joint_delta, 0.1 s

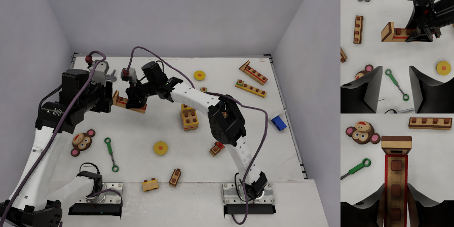R joints 44 132 109 -14 -37 -8, 348 189 140, 0 88 -48, 97 -11 -21, 32. L joints -13 57 72 -53 0 4, 264 248 297, 75 -17 -64, -22 -97 -1, 46. Camera -167 21 965, 49 -1 -87, 0 -100 1

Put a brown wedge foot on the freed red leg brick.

R520573594368519338468 L499500500500499500499
